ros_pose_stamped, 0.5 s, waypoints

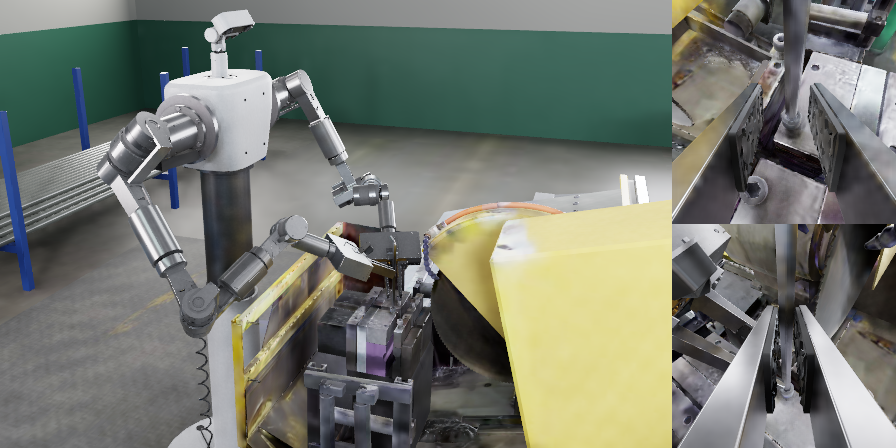R 502 -52 123, 72 54 -44, 60 -80 -1, 8. L 510 -28 56, 31 -71 -63, -92 -39 -2, 25. Camera 958 -1669 868, -33 88 -34, 94 35 0
right_pose: {position: {x: 0.5017, y: -0.0519, z: 0.1233}, orientation: {x: -0.806, y: -0.264, z: -0.502, w: 0.169}}
right_gripper: {position: 0.0076}
left_pose: {position: {x: 0.5104, y: -0.0277, z: 0.0563}, orientation: {x: 0.752, y: -0.502, z: 0.361, w: 0.229}}
left_gripper: {position: 0.0249}

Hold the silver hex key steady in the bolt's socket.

right_gripper: {position: 0.0000}
left_pose: {position: {x: 0.5110, y: -0.0371, z: 0.0476}, orientation: {x: 0.755, y: -0.497, z: 0.358, w: 0.232}}
left_gripper: {position: 0.0149}
